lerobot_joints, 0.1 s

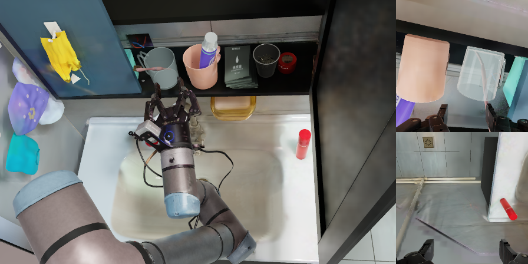R joints 44 -127 110 -94 -70 -41, 371 -367 427, 50 0 -87, 2 100 1, 88. L joints 40 -77 130 -254 -32 9, 549 208 415, 96 17 20, -13 97 -18, 55. Camera -1 -8 1181, 47 15 -87, 7 -99 -13
{"right_j1.pos": 43.6, "right_j2.pos": -127.4, "right_j3.pos": 109.9, "right_j4.pos": -93.6, "right_j5.pos": -69.6, "right_j6.pos": -40.6, "right_grip.pos": 100, "left_j1.pos": 39.7, "left_j2.pos": -76.7, "left_j3.pos": 129.5, "left_j4.pos": -254.4, "left_j5.pos": -31.6, "left_j6.pos": 8.6, "left_grip.pos": 62}

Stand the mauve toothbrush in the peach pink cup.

{"right_j1.pos": 43.6, "right_j2.pos": -127.4, "right_j3.pos": 109.9, "right_j4.pos": -93.6, "right_j5.pos": -69.6, "right_j6.pos": -40.6, "right_grip.pos": 100, "left_j1.pos": 40.9, "left_j2.pos": -75.2, "left_j3.pos": 128.5, "left_j4.pos": -259.7, "left_j5.pos": -31.7, "left_j6.pos": 10.4, "left_grip.pos": 57}
